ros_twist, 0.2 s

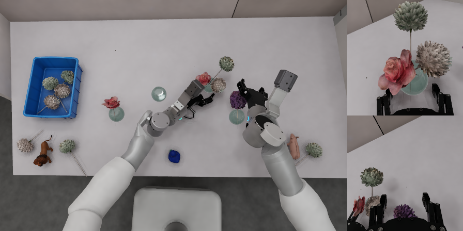R 574 -285 165, 78 -17 -60, -37 -90 -23, 66. L 623 -150 27, 62 -68 -39, -74 -67 0, 72. Camera 295 -15 895, 25 -1 -97, -4 -100 0

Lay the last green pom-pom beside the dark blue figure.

right_twist: {linear: {x: 0.113, y: 0.099, z: -0.018}, angular: {x: -0.10, y: -0.07, z: -0.02}}
right_gripper: {position: 0.066}
left_twist: {linear: {x: 0.013, y: -0.016, z: -0.003}, angular: {x: 0.00, y: 0.00, z: 0.00}}
left_gripper: {position: 0.072}
